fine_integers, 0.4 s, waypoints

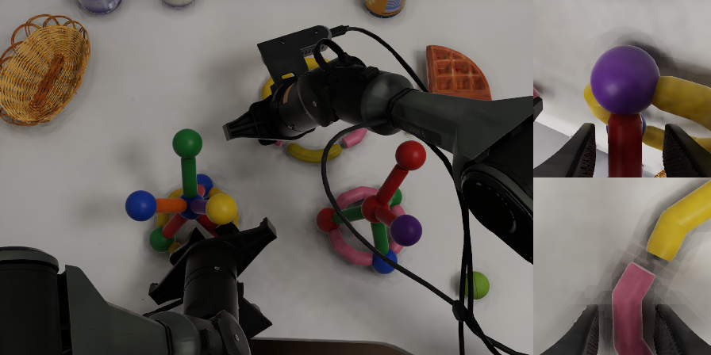R 375 13 22, 25 32 -92, 41 -89 -20, 30. L 215 81 45, 73 7 -67, -41 84 -35, 36. Camera -2 4 805, 36 1 -93, 2 -100 -1
37458,1334,2199,-27832,-5552,-4562,2959,21513,8055,4545,-6846,22158,-2028,3639

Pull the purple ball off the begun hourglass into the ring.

35117,211,10574,-27564,-10268,-5235,3706,20752,7945,5568,-6858,22102,-2089,3714
